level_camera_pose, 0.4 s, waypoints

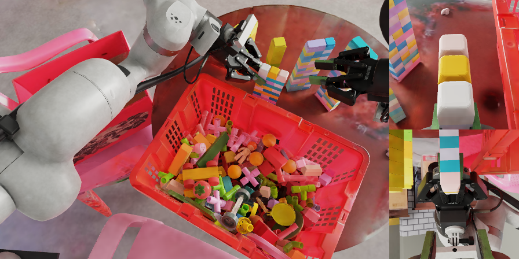R 250 603 377, -81 43 39, -43 1 -90, 39. L 146 704 431, 78 49 -38, -43 -1 -90, 24. Camera 878, -4 93 37, 100 4 0
R563651344419543539457501410039 L537676358578549462457499410024

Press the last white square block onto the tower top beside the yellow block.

R563650344418543538458500409038 L536677358578550463457500410005
